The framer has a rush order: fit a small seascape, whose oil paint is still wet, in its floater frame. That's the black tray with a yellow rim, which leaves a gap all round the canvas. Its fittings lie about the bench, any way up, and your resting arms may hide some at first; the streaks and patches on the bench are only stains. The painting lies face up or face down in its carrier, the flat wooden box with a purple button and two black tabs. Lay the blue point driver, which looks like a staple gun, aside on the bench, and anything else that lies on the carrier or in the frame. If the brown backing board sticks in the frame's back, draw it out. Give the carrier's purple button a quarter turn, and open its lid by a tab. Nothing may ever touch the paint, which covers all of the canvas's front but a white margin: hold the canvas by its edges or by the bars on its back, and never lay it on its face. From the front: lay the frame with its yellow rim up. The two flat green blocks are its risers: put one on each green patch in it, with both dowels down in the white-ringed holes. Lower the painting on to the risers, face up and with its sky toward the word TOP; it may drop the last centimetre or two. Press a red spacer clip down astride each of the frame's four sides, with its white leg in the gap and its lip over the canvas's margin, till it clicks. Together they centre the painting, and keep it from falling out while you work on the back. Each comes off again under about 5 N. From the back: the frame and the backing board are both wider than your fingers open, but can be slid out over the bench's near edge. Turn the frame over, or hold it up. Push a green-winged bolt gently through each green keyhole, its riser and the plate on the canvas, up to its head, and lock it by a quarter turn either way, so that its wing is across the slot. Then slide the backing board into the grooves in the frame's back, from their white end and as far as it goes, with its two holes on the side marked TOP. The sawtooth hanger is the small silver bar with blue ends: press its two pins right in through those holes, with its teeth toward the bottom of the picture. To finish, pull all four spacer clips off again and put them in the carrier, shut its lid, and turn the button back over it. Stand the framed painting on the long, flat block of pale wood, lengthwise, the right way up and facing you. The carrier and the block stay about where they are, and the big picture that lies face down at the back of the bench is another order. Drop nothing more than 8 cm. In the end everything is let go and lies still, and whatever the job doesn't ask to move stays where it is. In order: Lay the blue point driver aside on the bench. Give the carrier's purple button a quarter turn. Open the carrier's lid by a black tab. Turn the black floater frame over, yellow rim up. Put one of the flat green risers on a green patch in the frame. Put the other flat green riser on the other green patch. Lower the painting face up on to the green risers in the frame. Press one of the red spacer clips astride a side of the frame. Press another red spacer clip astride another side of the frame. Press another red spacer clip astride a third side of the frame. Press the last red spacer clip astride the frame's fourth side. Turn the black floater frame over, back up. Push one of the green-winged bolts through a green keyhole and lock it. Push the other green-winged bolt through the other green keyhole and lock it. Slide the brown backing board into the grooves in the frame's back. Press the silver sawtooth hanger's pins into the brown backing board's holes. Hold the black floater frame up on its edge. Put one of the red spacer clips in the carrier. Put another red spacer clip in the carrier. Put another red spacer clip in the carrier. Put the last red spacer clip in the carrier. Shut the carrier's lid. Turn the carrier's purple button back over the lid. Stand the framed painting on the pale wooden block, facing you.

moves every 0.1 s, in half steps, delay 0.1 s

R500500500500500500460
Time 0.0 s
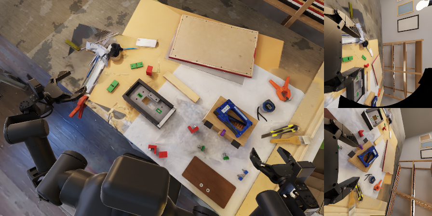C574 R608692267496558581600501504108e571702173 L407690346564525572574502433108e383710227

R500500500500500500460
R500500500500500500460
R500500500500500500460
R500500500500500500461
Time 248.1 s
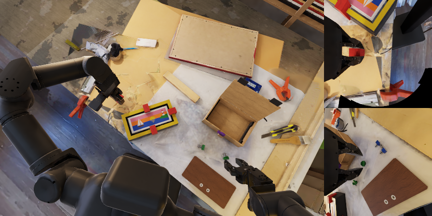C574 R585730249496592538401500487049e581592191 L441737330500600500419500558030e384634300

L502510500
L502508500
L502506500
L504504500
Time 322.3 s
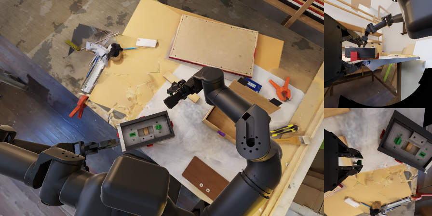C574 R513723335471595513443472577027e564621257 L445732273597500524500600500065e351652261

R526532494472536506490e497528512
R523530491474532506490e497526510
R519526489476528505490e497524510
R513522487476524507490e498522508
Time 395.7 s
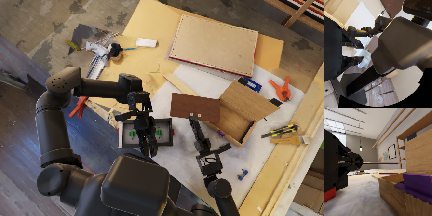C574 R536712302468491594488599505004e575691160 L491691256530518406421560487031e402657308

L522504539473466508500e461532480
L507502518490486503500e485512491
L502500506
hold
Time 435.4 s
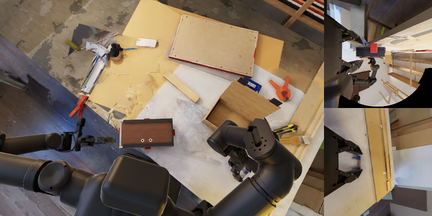C574 R606739229548571448427499431060e575619249 L440731274600499503499400500062e349652253

R502430502
R502416502
R504410504
R504410504e470422464
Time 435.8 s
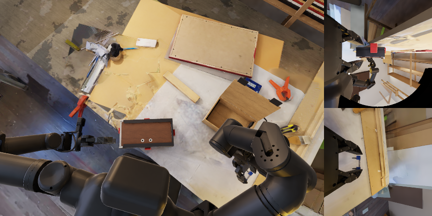C574 R606723229548570448428499431060e573609244 L440731274600499503499400500062e349652253

R502446502e475450480
R506480504
hold
hold
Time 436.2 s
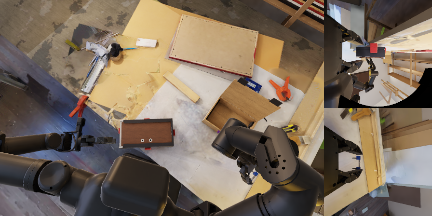C574 R606717229549571449428500431060e571602239 L440731274600499503499400500062e349652253

R489506515506502502490e502500498
R460516558521508509490e515500485
R425520616545514519490e532500464
R396504668562520528490e543498447
R380466699572526536490e548502437
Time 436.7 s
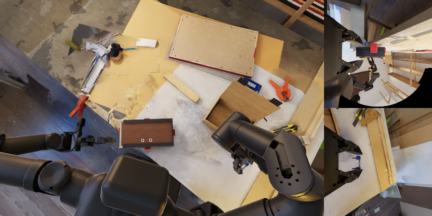C574 R595720245537585462422507438060e575602235 L440731274600499503499400500062e349652253

R377418709576530541490e550506429
R390374696574530542490e546510429
R414350663564526540490e538512434
R441356617550520533490e529512448
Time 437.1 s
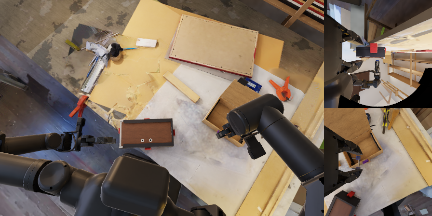C574 R569698288503599510407507463060e585603221 L440731274600499503499400500062e349652253

R468402566533512520490e518508465
R488458525514504507490e507502484
R496490506
R498496502
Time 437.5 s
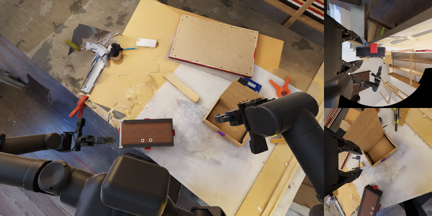C574 R565686296496597524405504469060e588605215 L440731274600499503499400500062e349652253

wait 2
R494500506502500502490e500502504
R477502521504502506490e499506512
R455508541505506512490e498512526
R436512562509508519490e498518540
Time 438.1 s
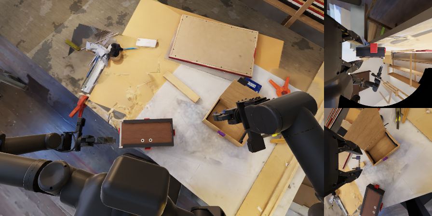C574 R562686299493596526405501470060e588606217 L440731274600499503499400500062e349652253

R421516577509514525490e497528548
R411518587508520529490e497536556
R404520596506526532490e496546562
R406524599502534536490e494558566
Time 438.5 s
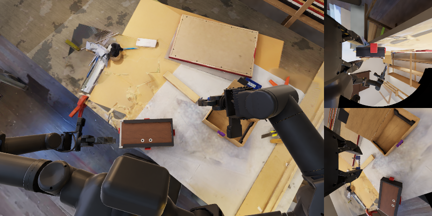C574 R545688316479591535403485482060e587611227 L440731274600499503499400500062e349652253

R414530599496544540490e492568566
R426542592487550541490e490578564
R441558579478554541490e486586559
R452574559466558540490e485594553
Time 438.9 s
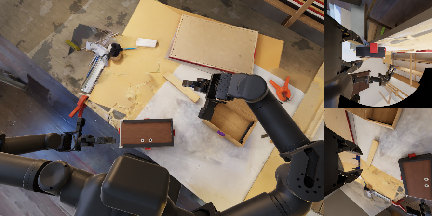C574 R529694337467585541411458517060e585625239 L440731274600499503499400500062e349652253

R462592540456560539490e481598547
R463606514446556539490e478600539
R465614488440552538490e476600529
R462612468436546536490e477598519
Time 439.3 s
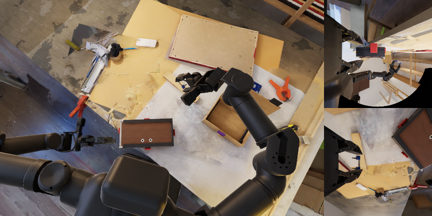C574 R520714343456587524448454572060e581646249 L440731274600499503499400500062e349652253

R459606449434540534490e475592513
R456590439436534534490e476582505
R458574437442526531490e478570501
R461556446452520525490e480558499
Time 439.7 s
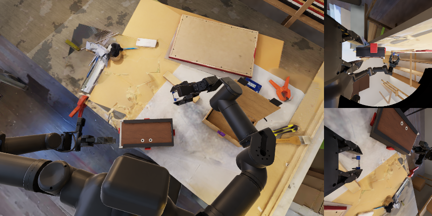C574 R512733331439579498477485596059e577662251 L440731274600499503499400500062e349652253

R468536458465512518490e486542497
R480520473479506511490e490526497
R490506491494504506490e498510498
hold
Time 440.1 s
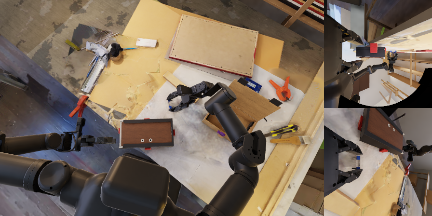C574 R508737325432573489484500599059e574669250 L440731274600499503499400500062e349652253

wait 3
R500504498
R500506498
R500508498
R500510500
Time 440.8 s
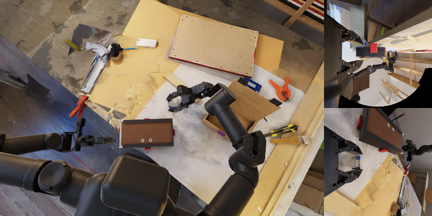C574 R508738325432572489484500599059e574669250 L440731274600499503499400500062e349652253

R498510500
R498506500
R498506500
R500508500
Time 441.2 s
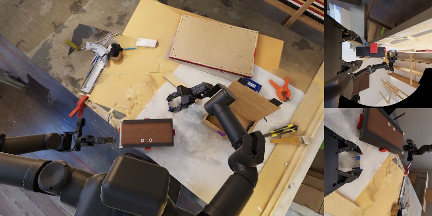C574 R508739325432572489484500599059e574670250 L440731274600499503499400500062e349652253

R498508498
R498508498
R498508498
R500508500
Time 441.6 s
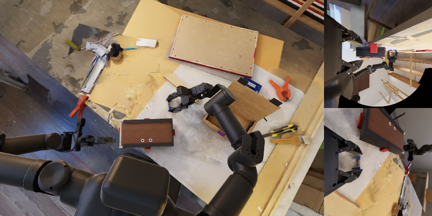C574 R508740325432572489484500599059e574670250 L440731274600499503499400500062e349652253

R500508500
R500510498
R500500500
hold
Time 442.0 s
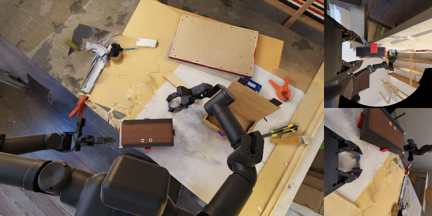C574 R508740325432572490484499599059e573670250 L440731274600499503499400500062e349652253

hold
hold
hold
R500502500500500500522
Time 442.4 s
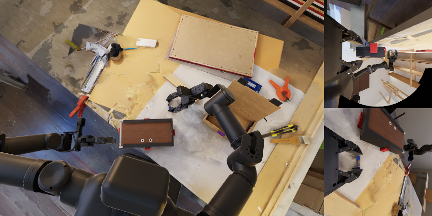C574 R508740325432572489484500599059e573670251 L440731274600499503499400500062e349652253

R500502500500500500522
R500500500500500500519
R500500500502500500508
hold
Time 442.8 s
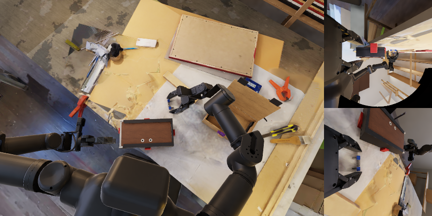C574 R508741325432573489484499599079e573670251 L440731274600499503499400500062e349652253

hold
hold
hold
R504486500
R510472503
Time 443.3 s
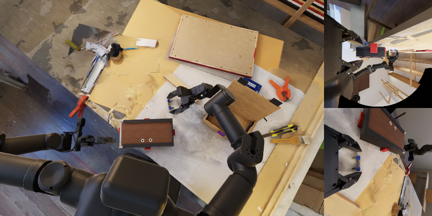C574 R508740325432573490484499599080e574669250 L440731274600499503499400500062e349652253

R518452505
R522442505
R514462507
R504486504
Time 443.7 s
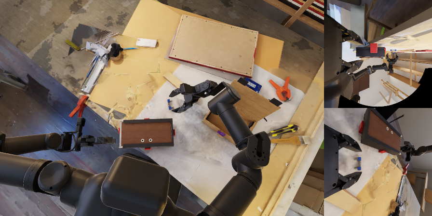C574 R512732326432573490484498599080e577667249 L440731274600499503499400500062e349652253

R500498500498500502466
R500498500498500502466
R498498502500500500474
R496496500500500500491
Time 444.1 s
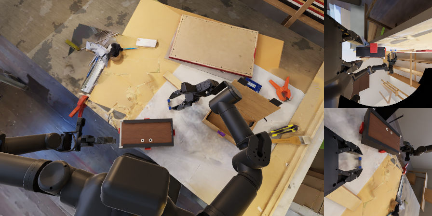C574 R512732326432572490484499599049e577666249 L440731274600499503499400500062e349652253

R498498500
hold
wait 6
R510496499e504494496
R535486492502500494500e521480487
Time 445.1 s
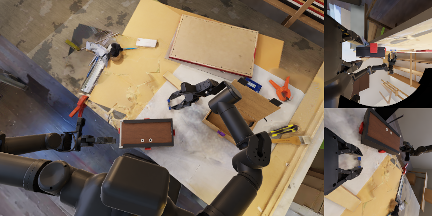C574 R512731326432572489484499599047e578665249 L440731274600499503499400500062e349652253

R571478480503502486500e542460470
R600466466503504482500e559442453
R617456449501506480500e568430434
R624450429501508480500e569424414
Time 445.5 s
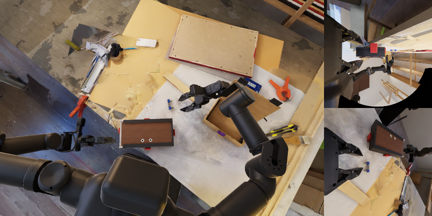C574 R527726320438578492486499599047e586657241 L440731274600499503499400500062e349652253

R620448411499510484500e566426394
R606450396499512488500e557436379
R581452389498514494500e546450369
R551456387498514502500e532468368
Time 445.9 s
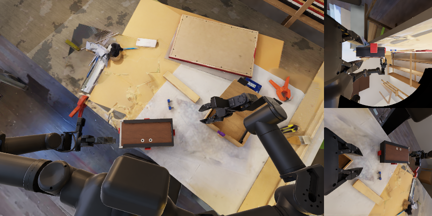C574 R550716302446584496494501600047e599644219 L440731274600499503499400500062e349652253

R524464393500512508500e520484373
R502472408501510510500e509500386
R486476427503508510500e502510406
R479482447503506510500e498512432
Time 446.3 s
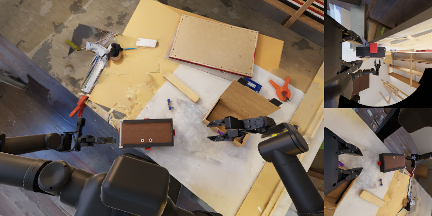C574 R554708280441581502504501600047e603641195 L440731274600499503499400500062e349652253

R484490469502502508500e496510460
R493496488e499504486
R496498496
R496500496
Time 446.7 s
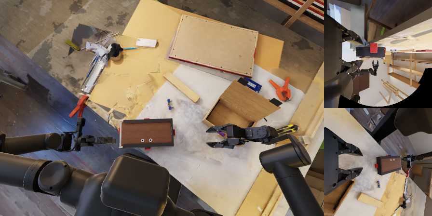C574 R552707276438578503505500600047e602642188 L440731274600499503499400500062e349652253

R498500496
hold
hold
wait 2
L494490502516502503518
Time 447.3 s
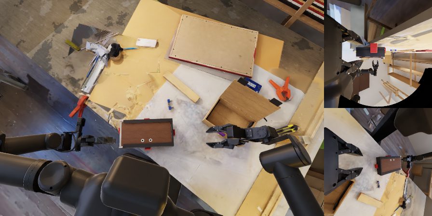C574 R552707276438578503505500600047e602642187 L440731274600499503499400500062e349652252

L488480501532504506518
L488474507538504506513
L490472507540504504505
L490472507540504504500
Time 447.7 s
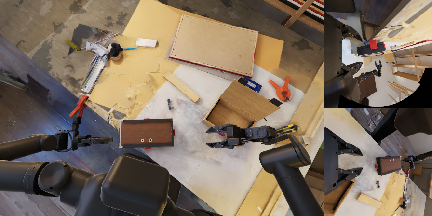C574 R552707276438578503505500600047e602643187 L438727274600504500504404474079e347649243

L488474505538504506500
L488474505538504506500
L488474505538504504500
L488474505538504504500
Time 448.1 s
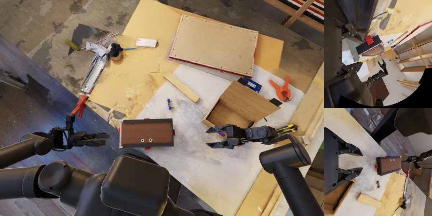C574 R552707276438578503505500600047e602643187 L435722275600509498506415448079e347645234

L488474505538504506500
L488474505540504506500
L490474505540504504500
L490474505538506504500
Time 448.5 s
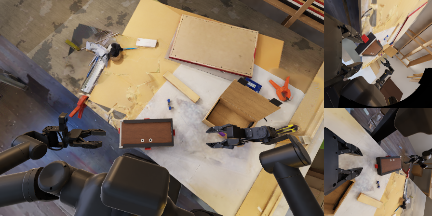C574 R552707276438578503505500600047e602643187 L432718275599514498508433426079e348643225

L490474507538506506500
L491476510538506504500
L493478510538506504500
L495480510540506504500
